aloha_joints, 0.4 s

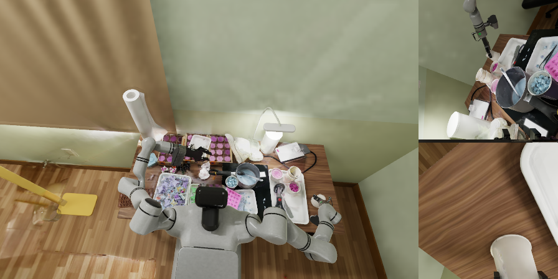R joints -15 83 -80 -66 -119 -38 -7, 249 -649 64, 48 -31 -82, 55 83 0, 54. L joints -35 -95 83 76 82 84 -54, 374 35 292, 11 -88 -46, -46 37 -81, 32. Camera -171 5 1347, 53 2 -85, 6 -100 1
[-0.616, -1.657, 1.443, 1.329, 1.435, 1.469, -0.934, 0.49, -0.263, 1.444, -1.393, -1.149, -2.076, -0.671, -0.123, 0.82]

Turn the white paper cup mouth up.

[-0.692, -1.623, 1.414, 1.245, 1.412, 1.530, -0.586, 0.49, -0.407, 1.395, -1.291, -1.402, -1.971, -0.790, 0.011, 0.73]
